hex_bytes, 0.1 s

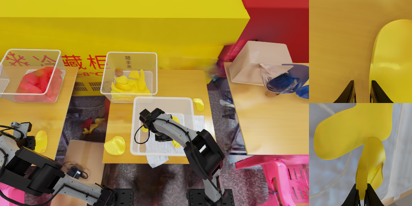R 103 847 247, 43 90 2, 90 -43 0, 8. L -587 831 205, -18 95 27, 97 13 20, 18. Camera 850, 2 88 47, 100 -2 0

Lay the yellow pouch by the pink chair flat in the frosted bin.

7FC8038077F77FA7F0F6C7F97F57FC8027F8803F82
